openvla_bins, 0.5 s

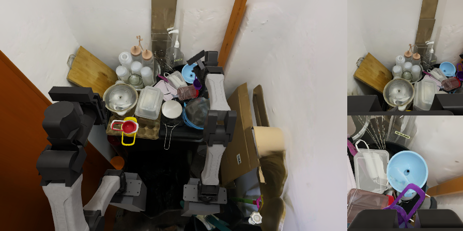R 155 -187 1001, -17 -22 96, 83 -56 2, 1. L -241 -36 608, 2 -71 71, 100 3 1, 26. Camera 992, 2 -50 -87

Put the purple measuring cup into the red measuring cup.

106 153 97 121 125 104 0 128 128 128 128 128 128 87
